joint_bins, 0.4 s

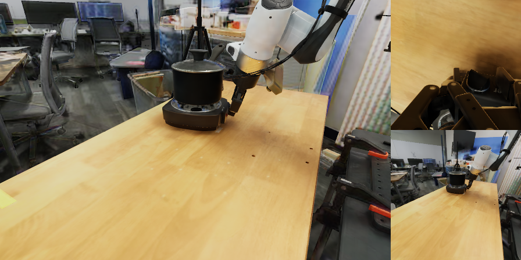R joints -28 29 17 -128 -94 164 54, 562 -75 49, 34 -24 -91, -29 90 -34, 49. Camera 245 587 331, 52 -73 -45, -81 -59 1

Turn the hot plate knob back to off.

129 128 127 128 129 129 128 142
